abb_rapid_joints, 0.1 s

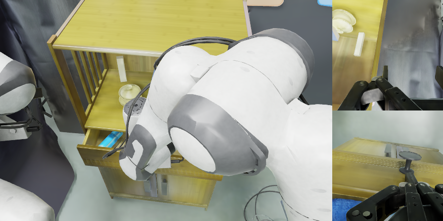R joints 66 30 -15 -133 1 164 43, 345 82 125, 10 -4 -99, -14 99 -6, 0. L joints -15 -54 24 -163 -137 202 142, 338 424 440, 75 6 -66, -17 98 -9, 70. Camera -127 -38 960, 65 8 -75, 13 -99 0
T_ROB_R: MoveAbsJ [65.7,30.0,-14.7,-133.3,1.1,163.5,42.8], vmax, fine, tool0;
T_ROB_R: g_MoveTo 0.5;
T_ROB_L: MoveAbsJ [-14.6,-53.8,23.6,-163.4,-136.7,202.4,141.8], vmax, fine, tool0;
T_ROB_L: g_MoveTo 70.0;

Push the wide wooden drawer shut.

T_ROB_R: MoveAbsJ [60.0,35.8,-13.2,-123.4,1.7,161.5,38.7], vmax, fine, tool0;
T_ROB_R: g_MoveTo 0.0;
T_ROB_L: g_MoveTo 69.7;
